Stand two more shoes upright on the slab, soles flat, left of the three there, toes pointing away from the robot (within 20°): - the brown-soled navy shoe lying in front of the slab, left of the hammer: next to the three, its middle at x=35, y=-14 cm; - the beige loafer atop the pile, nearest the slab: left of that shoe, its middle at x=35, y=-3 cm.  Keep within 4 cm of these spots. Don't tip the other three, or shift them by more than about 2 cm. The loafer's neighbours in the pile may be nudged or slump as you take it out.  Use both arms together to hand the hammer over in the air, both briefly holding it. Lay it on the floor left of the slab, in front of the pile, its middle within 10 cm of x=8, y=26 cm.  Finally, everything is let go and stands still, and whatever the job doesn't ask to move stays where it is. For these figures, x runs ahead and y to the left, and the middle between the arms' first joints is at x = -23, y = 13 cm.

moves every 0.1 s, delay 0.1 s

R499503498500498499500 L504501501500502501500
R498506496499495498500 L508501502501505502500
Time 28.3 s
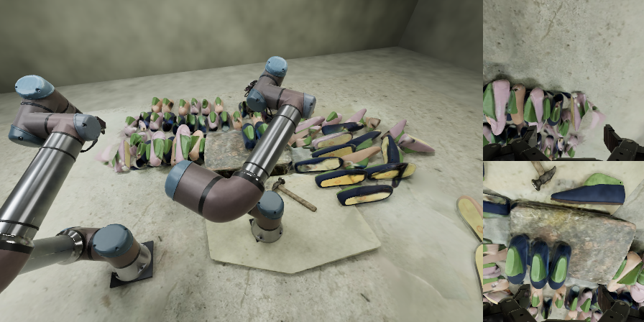C543 R527638477490588546403501476087 L349636431488587547404502472087

R494516491498489494500 L519503504502512505500
R491524485497483491500 L529504507503518508500
R487536478496474487500 L543505510505527512500
R484545473495467483500 L553507513506534515500
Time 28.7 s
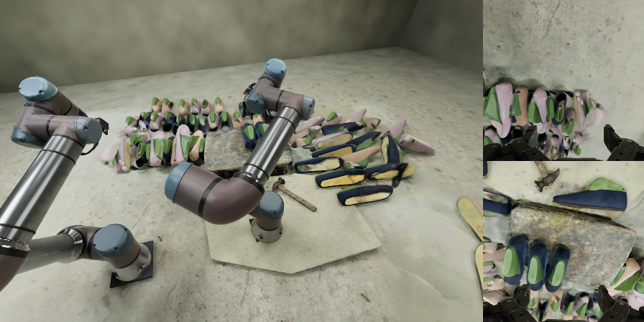C543 R525642474490590543406505466087 L354636432489586550402498482087

R481551469494462481500 L562508515507539518500
R480555466493459479500 L567509516507543519500
R479558465493458479500 L570509516507544520500
R479559464493457478500 L571509516508545520500
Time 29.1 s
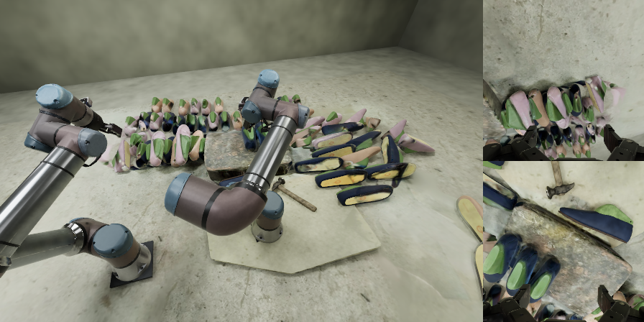C543 R521654467492593536423517439087 L369638436495582557402483515087

R479559464493457478500 L572509516508545520500
R479559464493456478500 L572509516508545520500
R480561464493456478500 L572509516508545520500
R481563465493457478500 L572510516508545520500
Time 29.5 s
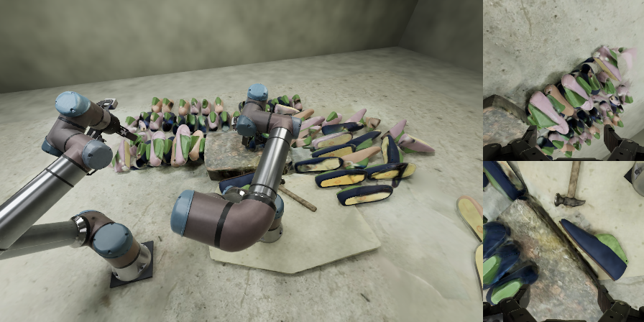C543 R516669458498596528454524415087 L386641440504578562419466547087

R484569466493458479500 L573510516508546520500
R486574468494459479500 L573511516507546520500
R490576472494463481500 L573511516507546520500
R494576476495467483500 L573510515507545520500
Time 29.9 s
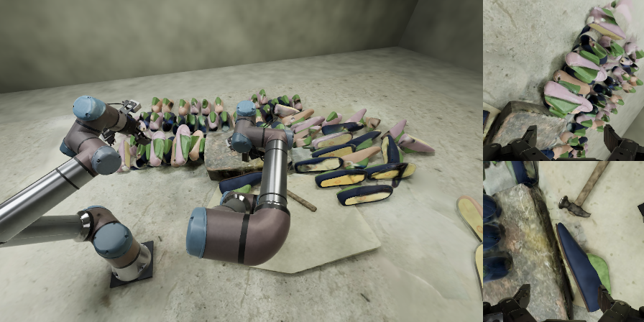C543 R512686450506597523490524403087 L403643445515576563449451571087

R497568481496473486500 L569510515507543519500
R499561485497479489500 L565509514507540518500
R500547489498485492500 L556508512506535515500
R501536492498489495500 L548506510505530513500
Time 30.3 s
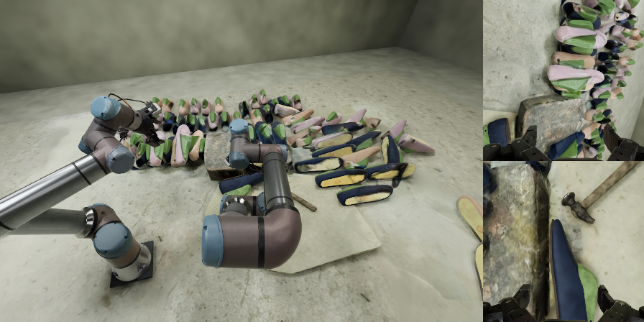C543 R511701446512597523514521403087 L419645448525576560484442580087

R501523495499493497500 L536504507504522509500
R501514497499496498500 L527503506503517507500
R500507499 L517502504502510504500
R500504500 L511501502501506502500
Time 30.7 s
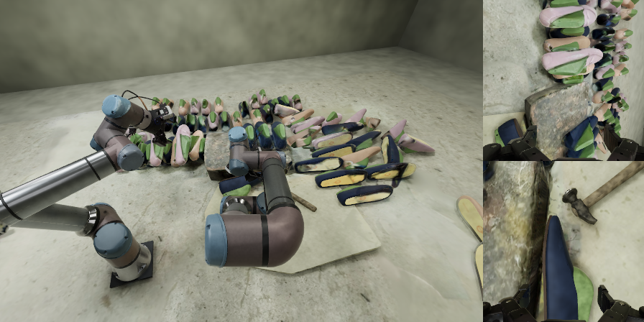C543 R511707445513597522519520404087 L428647450530576558503439579087

L506500501501503501500
L504499501
L502499501
hold
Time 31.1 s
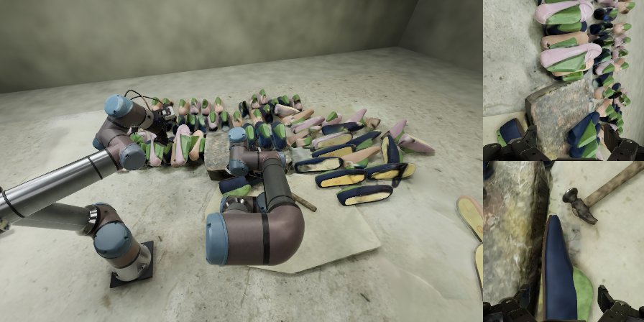C543 R511707445514597522520519404087 L429647450530576557506439579087

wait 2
R495503500499500501500
R491506500498500501500
R479515502495500502500
R468524503492500504500
R457531505490500505500
